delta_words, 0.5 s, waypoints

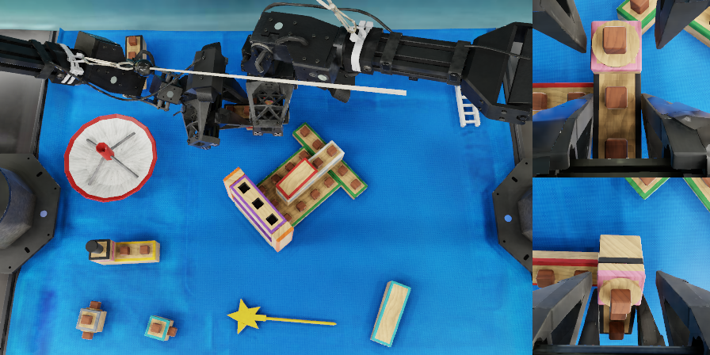R -9 714 344, 0 100 1, -6 1 -100, 44. L -46 743 350, 81 59 -2, -8 8 -99, 31. Camera 791, -2 95 30, 100 2 0

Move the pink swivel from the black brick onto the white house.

R right 6 up 1 away 3 tipnear 1 cw 2 open 1 L left 2 down 23 near 7 tipaway 1 cw 2 tipleft 4 close 31
